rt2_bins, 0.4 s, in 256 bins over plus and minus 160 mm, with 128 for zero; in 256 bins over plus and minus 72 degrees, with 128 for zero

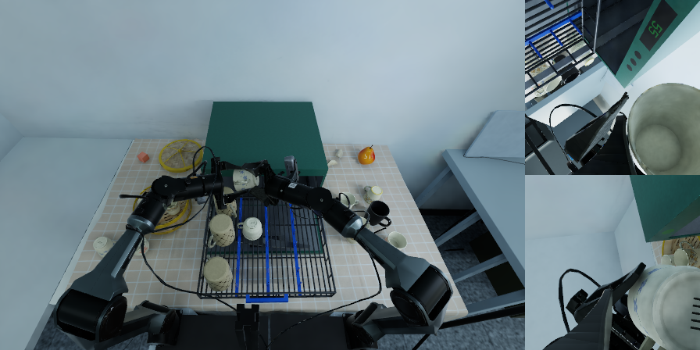R 329 46 342, 51 81 -29, -18 -23 -96, 91. L 330 78 335, 49 -77 -40, 76 16 62, 65. Camera -97 12 897, 62 0 -78, 2 -100 2

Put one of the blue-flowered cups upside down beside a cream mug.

0 128 128 128 128 128 128 126 128 128 128 128 128 128 117
